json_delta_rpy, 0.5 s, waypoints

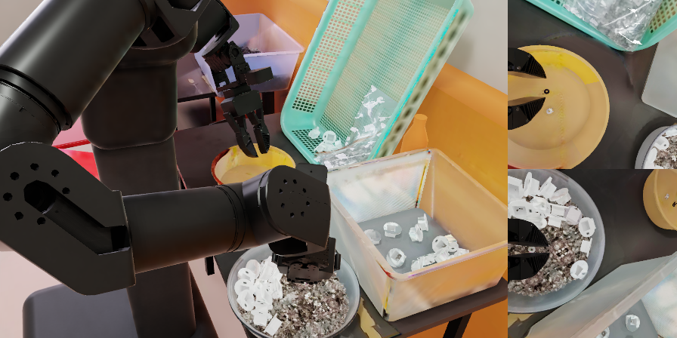R 186 -311 71, 24 40 -88, 86 -51 0, 7. L 267 82 68, 15 -48 -87, -95 -30 0, 26. Camera -104 -782 686, 31 75 -58, 92 -39 0

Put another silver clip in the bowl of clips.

{"right": {"position": {"x": -2.2, "y": -9.6, "z": -29.3}, "rotation": {"roll": 0.0, "pitch": 0.1, "yaw": -1.0}, "grip": 0.30}, "left": {"position": {"x": -2.2, "y": -22.9, "z": -40.5}, "rotation": {"roll": 0.0, "pitch": 0.0, "yaw": -0.5}, "grip": 0.19}}
